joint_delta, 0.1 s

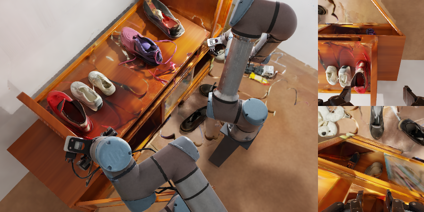R joints 22 -57 130 -173 -68 -84, 403 -610 497, 42 0 -91, -30 94 -14, 40. L joints 72 -127 111 -102 -82 -15, 367 311 1001, 49 -1 -87, 0 100 -1, 88. Camera 45 376 1871, 25 -33 -91, -79 -61 0

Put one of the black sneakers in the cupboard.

R468668418504505353499 L500500500500500500501
